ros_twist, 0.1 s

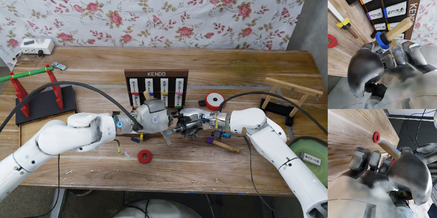R 461 -38 139, -34 94 2, -76 -29 59, 39, tips 28 -134 247, 29 -183 246, 29 -143 144, 51 -138 138, 63 -148 117. L 480 -14 171, 66 -2 -75, 27 -92 27, 11, tips -39 158 226, -39 179 226, -14 157 133, 6 160 130, 24 168 117. Camera 32 -28 877, 57 0 -82, -1 -100 0

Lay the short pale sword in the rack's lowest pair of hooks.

right_twist: {linear: {x: 0.068, y: -0.068, z: -0.005}, angular: {x: -0.26, y: -0.35, z: -0.09}}
right_gripper: {position: 0.042}
right_thumb: {thumb_x: 0.000, thumb_y: 0.000, thumb_z: 0.000}
right_index: {index_x: 0.000, index_y: 0.000, index_z: 0.000}
right_middle: {middle_x: 0.000, middle_y: 0.000, middle_z: 0.000}
right_ring: {ring_x: 0.000, ring_y: 0.000, ring_z: 0.000}
right_little: {little_x: 0.000, little_y: 0.000, little_z: 0.000}
left_twist: {linear: {x: 0.026, y: 0.090, z: -0.005}, angular: {x: -0.24, y: 0.15, z: 0.26}}
left_gripper: {position: 0.000}
left_thumb: {thumb_x: 0.000, thumb_y: 0.000, thumb_z: 0.000}
left_index: {index_x: 0.000, index_y: 0.000, index_z: 0.000}
left_middle: {middle_x: 0.000, middle_y: 0.000, middle_z: 0.000}
left_ring: {ring_x: 0.000, ring_y: 0.000, ring_z: 0.000}
left_little: {little_x: 0.000, little_y: 0.000, little_z: 0.000}
